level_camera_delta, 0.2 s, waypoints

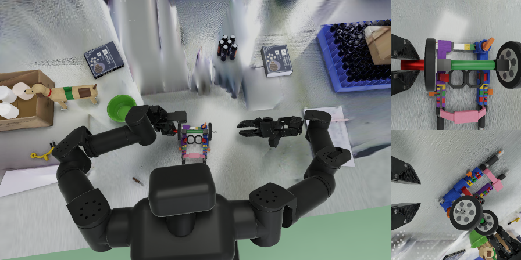R 210 1131 359, -83 54 11, -35 -66 66, 31. L -115 1116 341, 27 96 0, -1 0 -100, 18. Camera 1224, -1 96 30, 100 1 0

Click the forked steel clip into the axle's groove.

R539499513537476468499 L500500500500500500482
